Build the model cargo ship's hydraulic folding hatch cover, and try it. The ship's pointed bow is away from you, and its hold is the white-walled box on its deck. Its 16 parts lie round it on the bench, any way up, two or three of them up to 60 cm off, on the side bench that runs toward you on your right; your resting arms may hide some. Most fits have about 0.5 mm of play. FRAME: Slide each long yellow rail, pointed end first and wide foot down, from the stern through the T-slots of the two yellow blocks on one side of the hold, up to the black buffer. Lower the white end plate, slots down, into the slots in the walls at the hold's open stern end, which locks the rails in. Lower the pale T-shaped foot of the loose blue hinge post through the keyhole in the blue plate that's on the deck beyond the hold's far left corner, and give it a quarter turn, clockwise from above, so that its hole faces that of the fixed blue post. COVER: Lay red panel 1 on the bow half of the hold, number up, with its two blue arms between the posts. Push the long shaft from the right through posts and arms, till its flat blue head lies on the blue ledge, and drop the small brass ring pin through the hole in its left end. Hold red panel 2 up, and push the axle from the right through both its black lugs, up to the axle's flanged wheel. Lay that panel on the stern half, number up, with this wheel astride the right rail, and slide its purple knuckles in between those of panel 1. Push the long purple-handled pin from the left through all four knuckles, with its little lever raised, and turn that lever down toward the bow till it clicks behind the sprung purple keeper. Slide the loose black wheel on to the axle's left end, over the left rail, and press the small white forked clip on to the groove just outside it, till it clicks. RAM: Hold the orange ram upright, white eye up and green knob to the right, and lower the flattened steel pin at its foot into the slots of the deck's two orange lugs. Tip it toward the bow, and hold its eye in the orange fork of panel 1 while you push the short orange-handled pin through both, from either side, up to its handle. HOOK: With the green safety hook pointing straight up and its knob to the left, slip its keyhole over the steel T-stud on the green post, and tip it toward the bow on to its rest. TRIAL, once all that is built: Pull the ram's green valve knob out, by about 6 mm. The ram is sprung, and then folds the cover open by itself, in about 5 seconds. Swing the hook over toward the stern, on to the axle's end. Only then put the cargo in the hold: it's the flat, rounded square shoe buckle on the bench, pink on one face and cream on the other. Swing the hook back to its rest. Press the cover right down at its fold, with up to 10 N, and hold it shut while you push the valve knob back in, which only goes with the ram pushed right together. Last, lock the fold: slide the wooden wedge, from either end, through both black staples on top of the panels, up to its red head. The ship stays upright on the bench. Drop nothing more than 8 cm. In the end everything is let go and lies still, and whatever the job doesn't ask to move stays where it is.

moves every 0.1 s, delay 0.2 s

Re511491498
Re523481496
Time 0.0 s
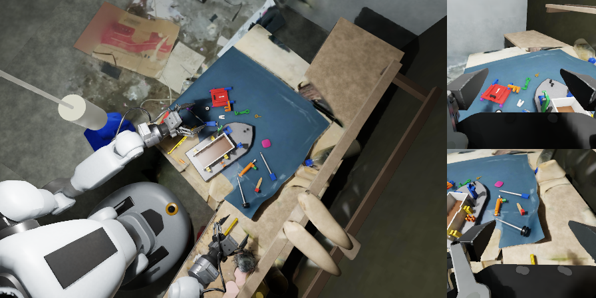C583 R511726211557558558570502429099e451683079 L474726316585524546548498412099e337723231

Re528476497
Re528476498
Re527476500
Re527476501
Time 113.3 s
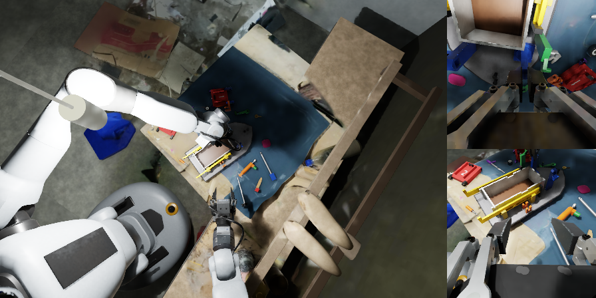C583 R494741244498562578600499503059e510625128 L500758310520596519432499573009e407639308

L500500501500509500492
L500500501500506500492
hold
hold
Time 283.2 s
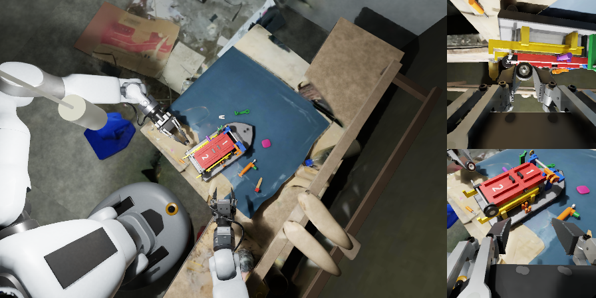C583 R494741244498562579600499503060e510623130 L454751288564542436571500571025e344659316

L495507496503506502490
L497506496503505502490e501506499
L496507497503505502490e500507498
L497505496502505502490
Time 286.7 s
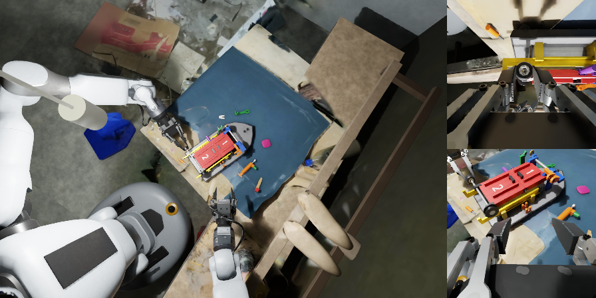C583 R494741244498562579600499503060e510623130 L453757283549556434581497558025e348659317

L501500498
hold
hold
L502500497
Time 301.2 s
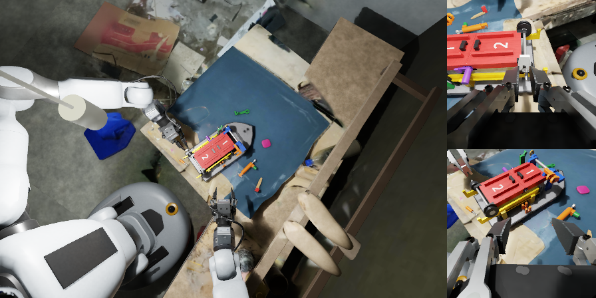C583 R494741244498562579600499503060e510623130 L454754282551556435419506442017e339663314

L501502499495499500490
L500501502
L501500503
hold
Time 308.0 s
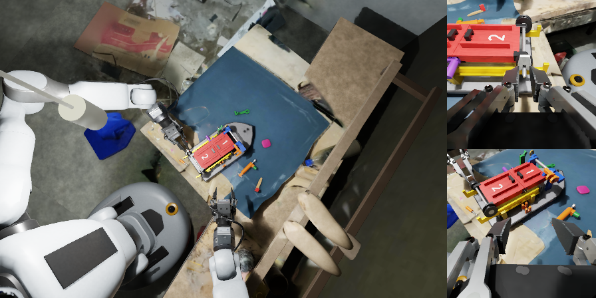C583 R494741244498562579600499503060e510623130 L454761281551552432419502441017e343668314

L500505500
L500505500
L500505500
L500504500
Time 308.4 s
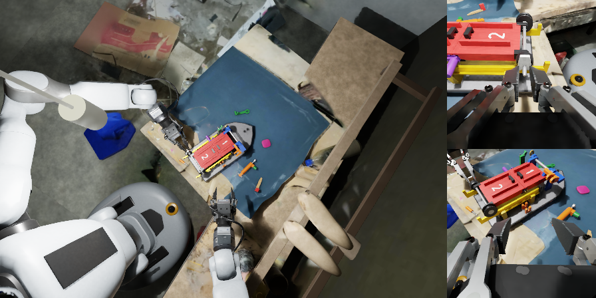C583 R494741244498562579600499503060e510623130 L454762281551552431419502441017e344668313

L500503500
L500503500
L500503500
L500502500
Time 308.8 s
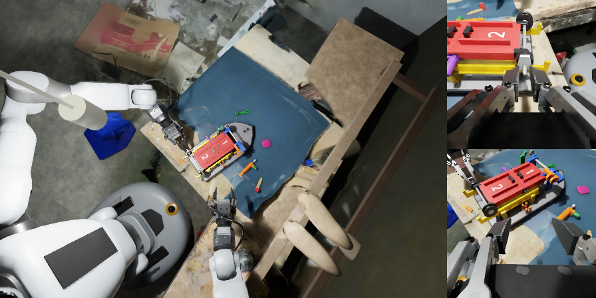C583 R494741244498562579600499503060e510623130 L454762281551552431419502441017e344668313

L500502499
L500502499
L500502499
hold
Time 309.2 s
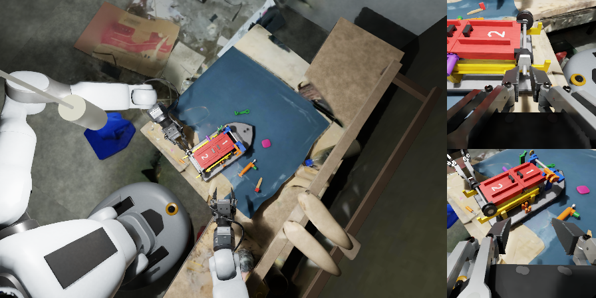C583 R494741244498562579600499503060e510623130 L454762281551552431419502441017e344668313

L500501499
L500500498
L501499498
L501499498499500500514
L500500498499500500507
L500500498
L501498496
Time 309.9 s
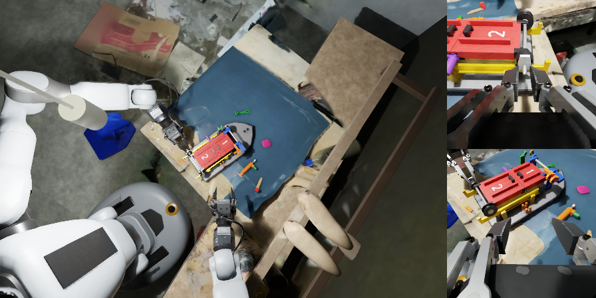C583 R494741244498562579600499503060e510623130 L454763282551552432420501440024e344668313

L502498496
L502498497
L502498497
L502498496
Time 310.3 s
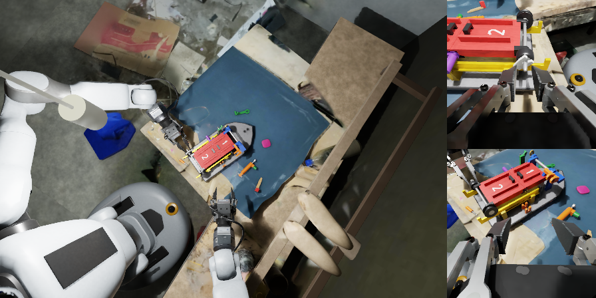C583 R494741244498562579600499503060e510623130 L454763282551552432420501440024e344668313

L502498496
L502498496
L502498496
L502498496
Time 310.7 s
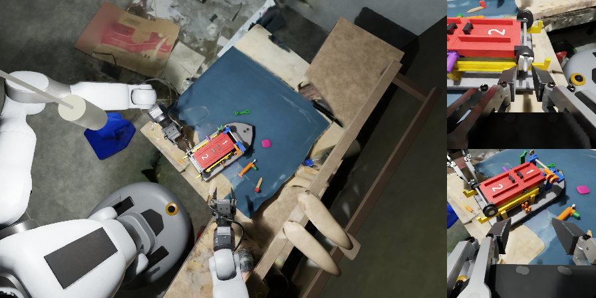C583 R494741244498562579600499503060e510623130 L454763282551552432420501440024e344668313

L501498497
L501499498
hold
hold
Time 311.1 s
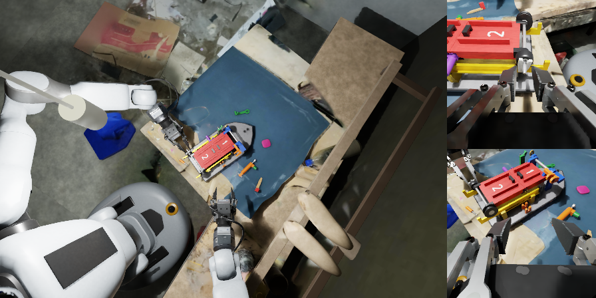C583 R494741244498562579600499503060e509622129 L454762281551552431419501441024e343668313

R501486497500498499500 L494493509
R502471493499496498500 L487486518
R502476496 L491488517
R501484499499492496478 L498486510496495501536
R501487498497486493478 L498481507490491504536
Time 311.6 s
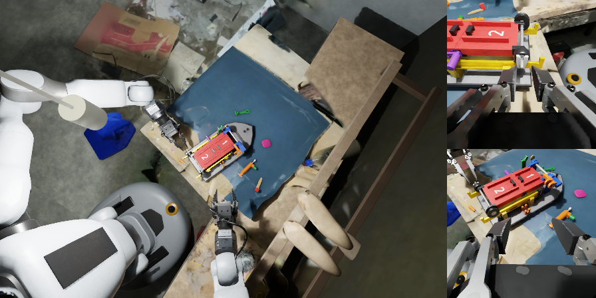C583 R495733243497562578600497506060e508617126 L450759286551552431420501440024e341666313

R511485503496484490485 L497480509488489505526
R513488506496484490500 L499481507487488504508
R516491509496484490500 L500481505486488505500
R517494509496484490500 L500481506486489505500
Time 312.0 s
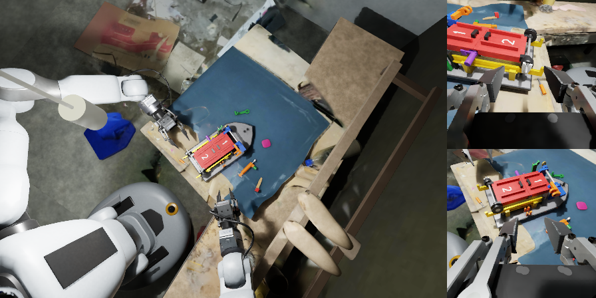C583 R495729244486567573595487529039e506610128 L451751288560543432431485430059e337664313

R518496511496484489500 L501479506487489504500
R517498513497484490500 L500480506487488505500
R516500514497484490500 L501480506487488505500
R517502513496484490500 L502480505487488505500
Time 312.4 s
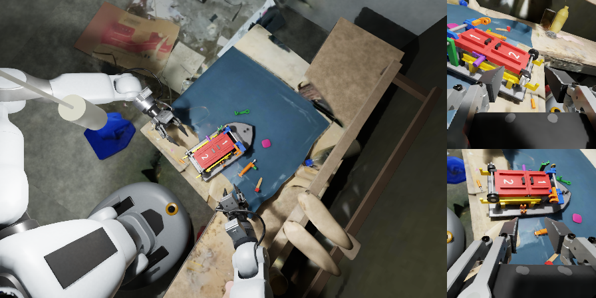C583 R500727248479574564582477553039e506605138 L451742290569534436446465424059e331661312

R515503512496484490500 L502480505487488505500
R515503513497484490500 L502480505486488504500
R514505512496484491500 L504483504486488504500
R514506512496484491500 L505487503487488505500
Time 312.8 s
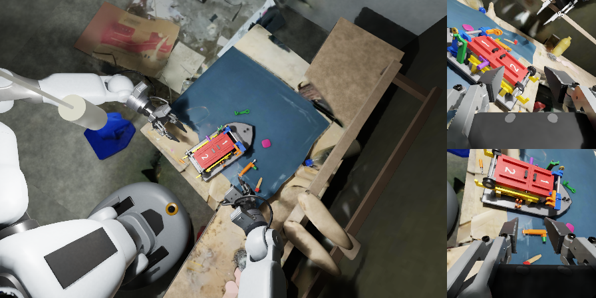C583 R505729252476580554563470572039e506603150 L452734292578526443463445425059e326658311

R514507512497484490500 L503493500493494503500
R513508511496484490500 L500498498
R512509511496483491500
R513509512496483491500
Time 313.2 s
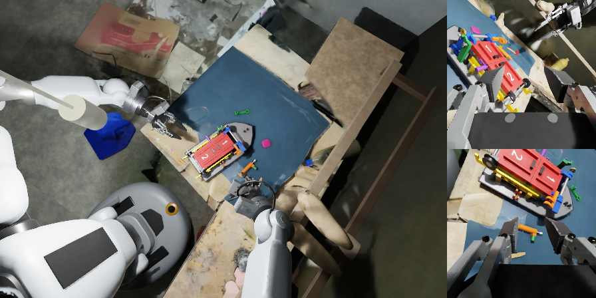C583 R509732256475587543539468586039e505603163 L454730293582524448473435428059e323656310

R513511510496484490500
R511511510497484490500
R510513508496484491500
R510514508496484491500e500516516
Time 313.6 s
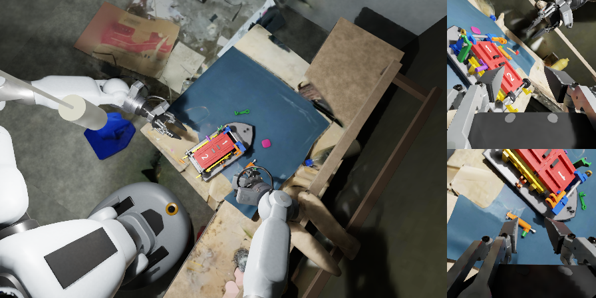C583 R513737260478592532511470595039e503606174 L454730293582523448473436428059e323656310

R509514507496484491500e502518512
R505514508497484492500
R504514508497483491500
R505515507496484491500
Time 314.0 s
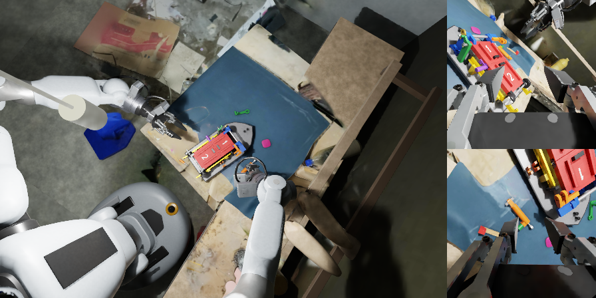C583 R516743262484596522484476596039e502611181 L454730293582523448473436428059e323656310

R505516504496484491500e502518508
R504517503496483491500e504521503
R500517504497484492500
R499516504497484492500
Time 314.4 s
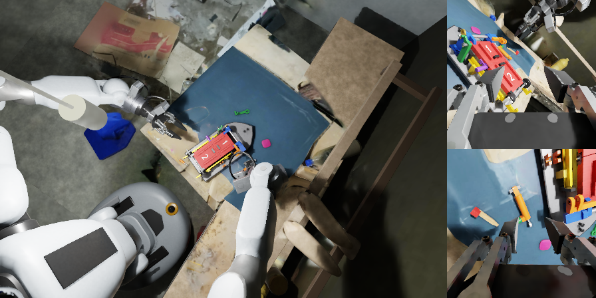C583 R519750263494599513457486589039e500615188 L454730293582524448473436428059e323656310

R499517502496484491500
R501517500496484491500e501517505
R499511501498491495500e506518495
R496510501499497500500
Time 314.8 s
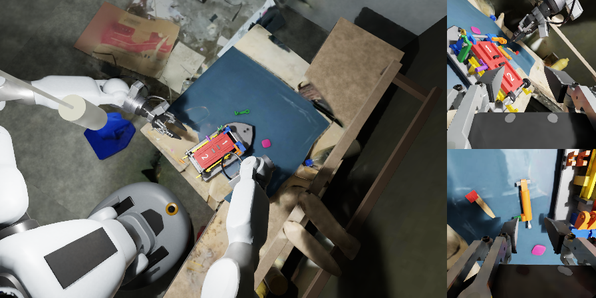C583 R520756264507600507435499576039e499620192 L454730293582523448473436428059e323656310

R498509501499496499500
R500510500499497498500
R500509500499498499500e505514494
R501508500500498499500e506516492
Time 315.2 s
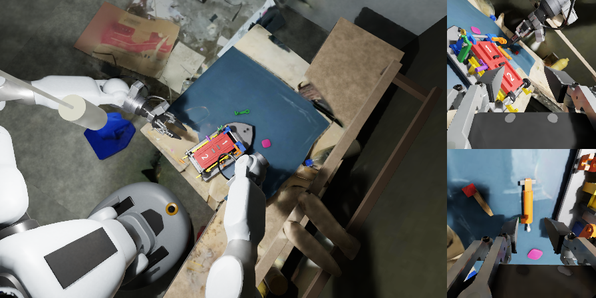C583 R519760264508600506432501573039e500625191 L454730293582523448473436428059e323656310

R499508501500498500500
R499507501500497499500
R499506501
R500503499e503508495
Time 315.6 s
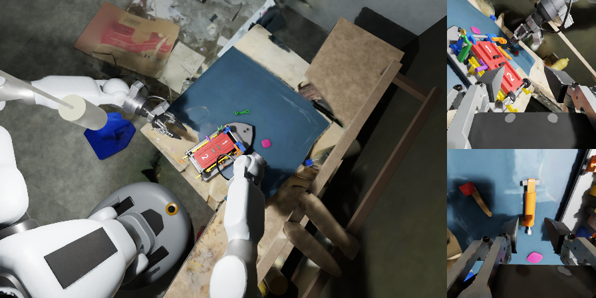C583 R519763264509599506429502570039e501629190 L454730293582523448473436428059e323656310

Re503507495
hold
hold
hold
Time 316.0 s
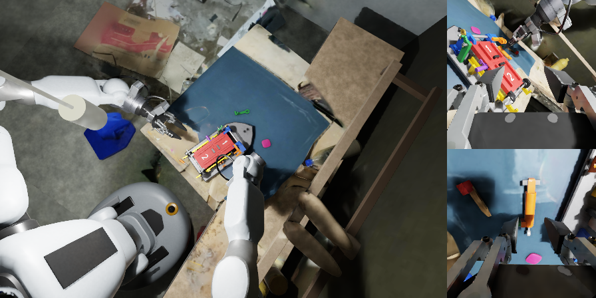C583 R519764264510599506428502570039e502631189 L454730293582523448473436428059e323656310

hold
R500504500
R500507500
R500506500
R501505500501500501500e504509494
